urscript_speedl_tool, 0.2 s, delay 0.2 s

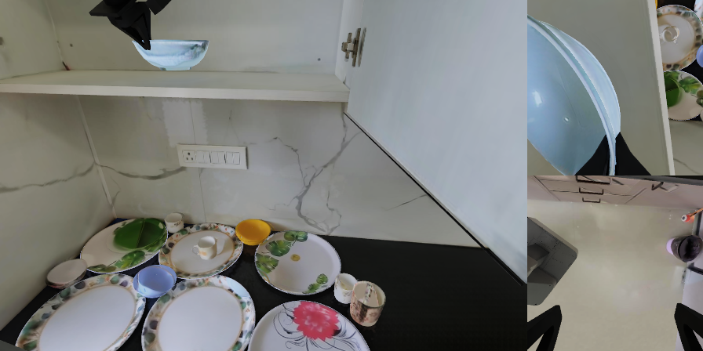R 403 227 -41, 20 96 18, 98 -18 -10, 89. L -246 9 611, 16 85 50, -34 52 -78, 4. Base. Head 45 28. Camera 715, 0 46 89, 100 0 0

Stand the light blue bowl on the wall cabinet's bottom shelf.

speedl(in_tool([0.000, 0.000, 0.000, 0.00, 0.00, 0.00]), a=5) # right
rq_move(2) # right
speedl(in_tool([-0.013, 0.000, 0.014, 0.07, -0.04, -0.02]), a=5) # left
rq_move(255) # left
set_base([0.000, 0.000, 0.00])
set_head([0.00, 0.00])
